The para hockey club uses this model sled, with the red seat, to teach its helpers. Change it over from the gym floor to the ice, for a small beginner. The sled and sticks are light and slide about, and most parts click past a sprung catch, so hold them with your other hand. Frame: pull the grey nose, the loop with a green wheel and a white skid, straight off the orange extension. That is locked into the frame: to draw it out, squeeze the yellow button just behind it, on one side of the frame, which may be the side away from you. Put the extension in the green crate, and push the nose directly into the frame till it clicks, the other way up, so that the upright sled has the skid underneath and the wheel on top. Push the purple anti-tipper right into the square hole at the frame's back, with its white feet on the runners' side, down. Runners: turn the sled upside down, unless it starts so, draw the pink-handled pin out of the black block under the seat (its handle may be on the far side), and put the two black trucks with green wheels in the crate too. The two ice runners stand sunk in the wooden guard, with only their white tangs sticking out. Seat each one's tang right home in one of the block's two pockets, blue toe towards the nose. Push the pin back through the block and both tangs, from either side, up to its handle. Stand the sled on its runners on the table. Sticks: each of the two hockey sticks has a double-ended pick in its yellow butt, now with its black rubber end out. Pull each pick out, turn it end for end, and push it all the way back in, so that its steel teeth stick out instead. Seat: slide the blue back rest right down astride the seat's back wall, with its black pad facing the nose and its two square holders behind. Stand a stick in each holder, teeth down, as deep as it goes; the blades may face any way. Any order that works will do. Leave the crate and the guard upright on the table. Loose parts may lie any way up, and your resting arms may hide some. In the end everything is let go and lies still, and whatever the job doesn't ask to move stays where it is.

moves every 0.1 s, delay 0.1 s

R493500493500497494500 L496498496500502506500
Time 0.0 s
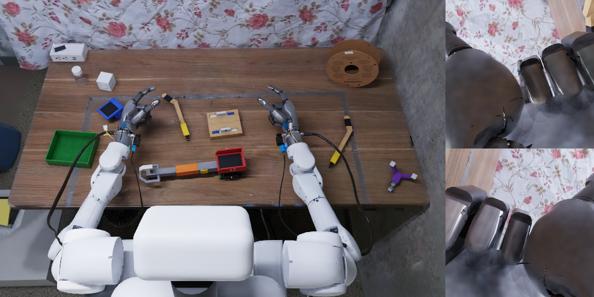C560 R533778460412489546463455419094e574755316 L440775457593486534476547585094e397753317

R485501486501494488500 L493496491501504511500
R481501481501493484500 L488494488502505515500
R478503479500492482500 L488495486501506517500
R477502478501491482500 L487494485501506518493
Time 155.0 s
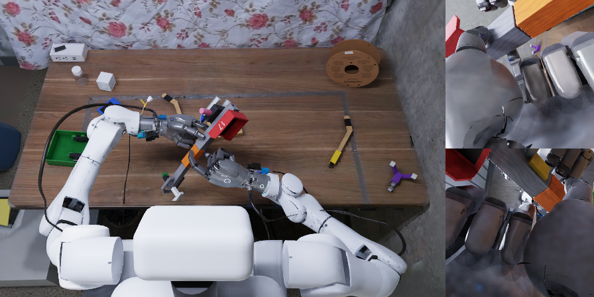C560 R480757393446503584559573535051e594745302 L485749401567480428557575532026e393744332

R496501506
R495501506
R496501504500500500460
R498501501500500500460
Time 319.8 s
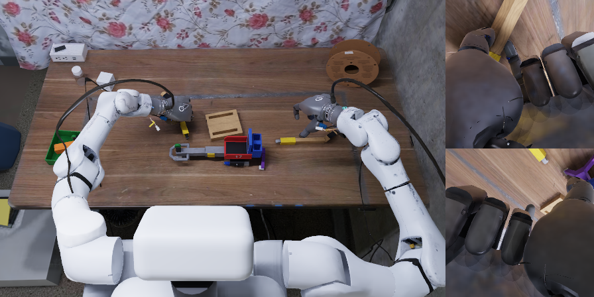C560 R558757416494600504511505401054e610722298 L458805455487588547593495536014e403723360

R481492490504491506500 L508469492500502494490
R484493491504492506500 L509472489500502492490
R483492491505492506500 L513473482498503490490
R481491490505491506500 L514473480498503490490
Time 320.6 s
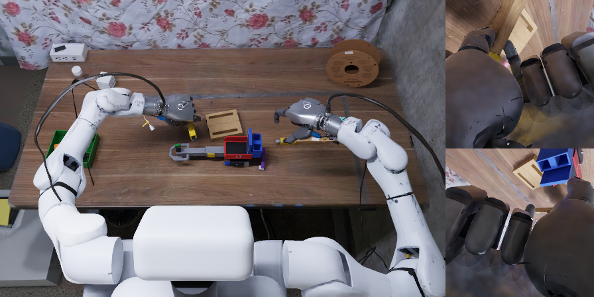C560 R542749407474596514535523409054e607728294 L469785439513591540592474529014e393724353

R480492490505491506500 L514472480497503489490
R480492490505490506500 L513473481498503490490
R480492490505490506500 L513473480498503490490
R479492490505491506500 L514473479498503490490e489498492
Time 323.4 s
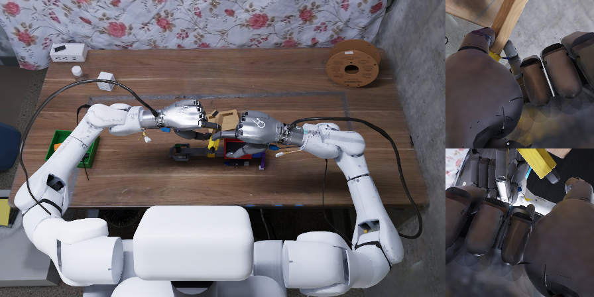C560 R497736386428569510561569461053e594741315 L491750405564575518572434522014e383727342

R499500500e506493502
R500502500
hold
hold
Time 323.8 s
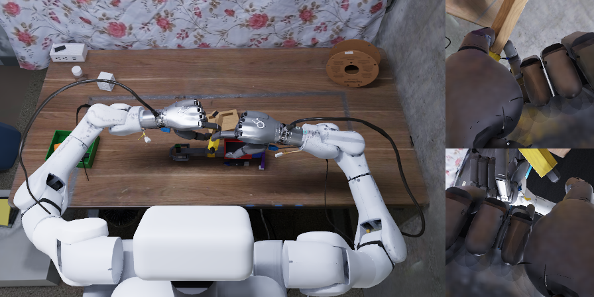C560 R497736386428569510561569461053e595740315 L491750405564575518572434522014e383727342

hold
hold
hold
R494507500501499500488
R489513500501499500488
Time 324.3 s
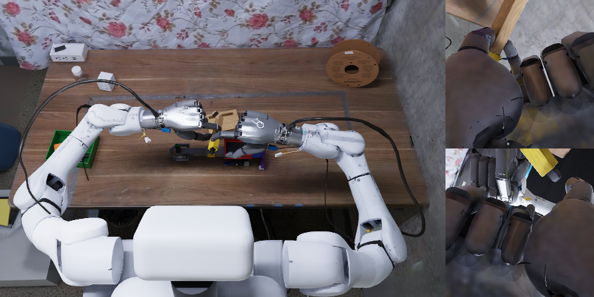C560 R496737386428569510561569462045e595740315 L491750405564575518572434522014e383727342

R488513499
R493507499e502498500
R495506499501500501489e505495500
R495509499501500499489
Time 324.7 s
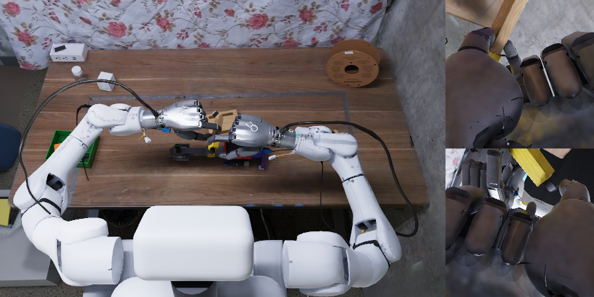C560 R493740386428568511560570462033e593742315 L491750405564575518572434522014e383727342

R494508499
R495506499
R495505500e503496501
R495506500500500501500e505494501
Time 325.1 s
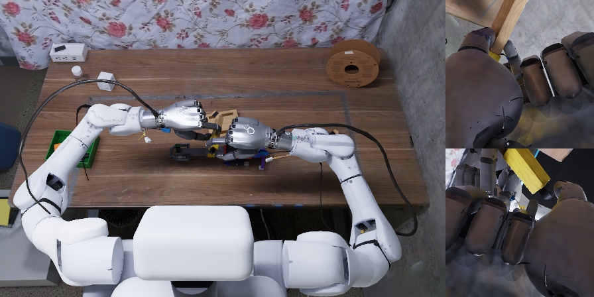C560 R490743386427568511560570463029e593742315 L491750405564575518572434522014e383727342

R496507499
R498504499500499500471
R499500500501500500471
R500500500500500500495
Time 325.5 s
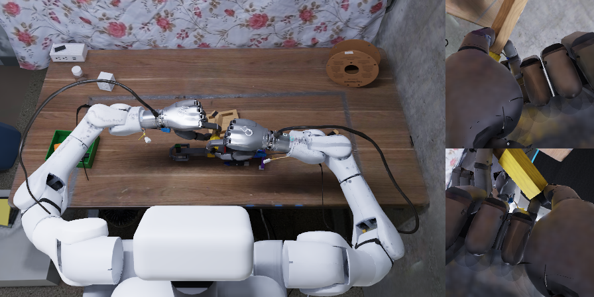C560 R490745386428568511561570463008e594741316 L491750405564575518572434522014e383727342

R500499500500500500494
R500499500500500500494
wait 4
R499498494
R498496489
R498493482
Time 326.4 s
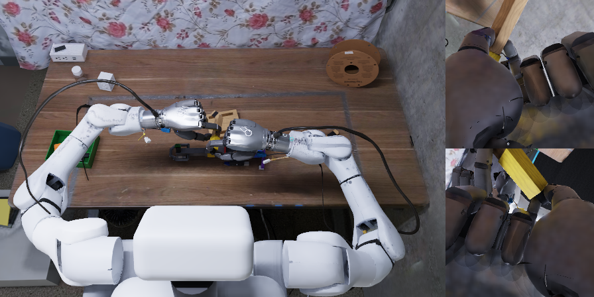C560 R489744385428569512561570463008e595740314 L491750405564575517572434522014e383727342

R497492479e513491485 L499501502
R497494482e512490489 L499501502
R498496485
R499496487
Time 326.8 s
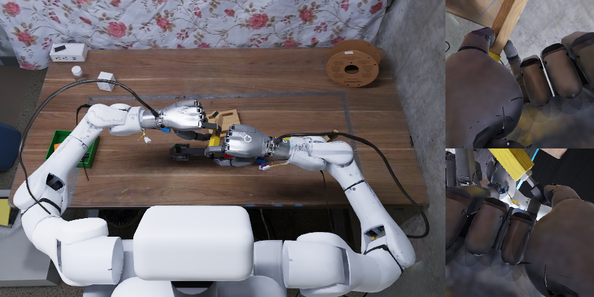C560 R488741378428568511561570463008e599738310 L491750405564575518572434522014e383727342

R499497489
R500498493
R500498493
R500498494
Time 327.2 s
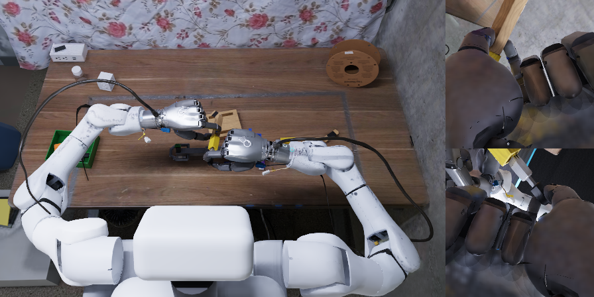C560 R488740374428568511561570464008e600737307 L491750405564575518572434522014e383727342

R500498493
R500499494
R500500497
Re503495500
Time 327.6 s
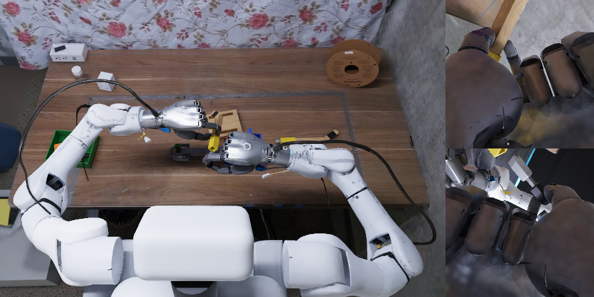C560 R488739372428568511561570464008e601736305 L491750405564575518572434522014e383727342

Re503495501
hold
hold
hold
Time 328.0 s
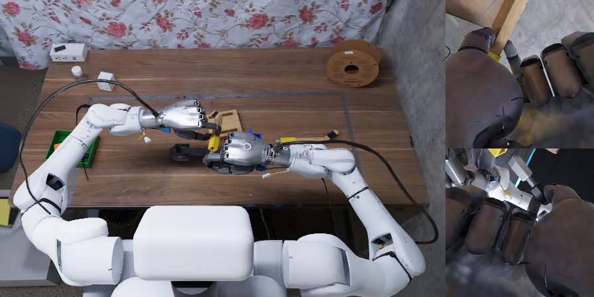C560 R488739372428568511561570463008e603733305 L491750405564575518572434522014e383727342

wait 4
R505482503500501498494
R510464507499503497494
R521454514500506493494
R529458518499508489494
R531473520499509488494
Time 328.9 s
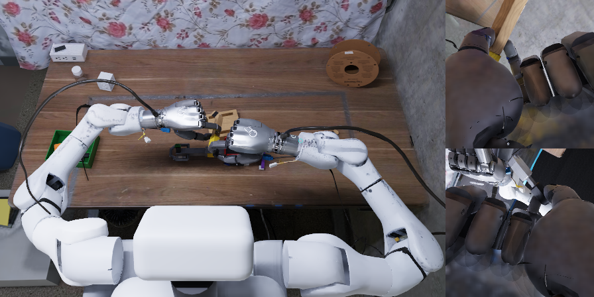C560 R495724377435575514564563457008e609723305 L491750405564575518572434522014e383727342

R531488519499509488494e508481492
R526496516499508490494e502498494
R526493518499508492494
R529496519498509491494
